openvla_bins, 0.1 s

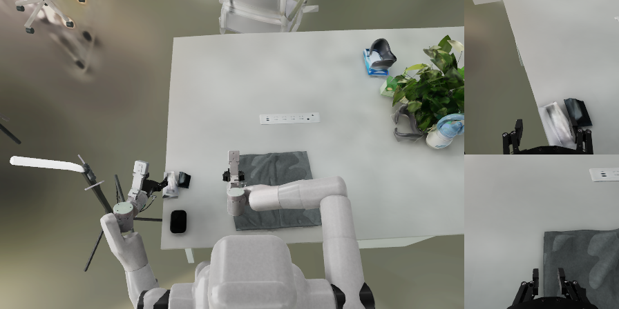R 4 72 1258, -3 -37 93, 100 -3 2, 29. L -304 95 1188, 19 -43 88, 97 22 -10, 70. Camera 1225, 0 -45 -89

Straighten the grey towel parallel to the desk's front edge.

129 133 133 128 128 129 108 128 128 128 128 128 128 255
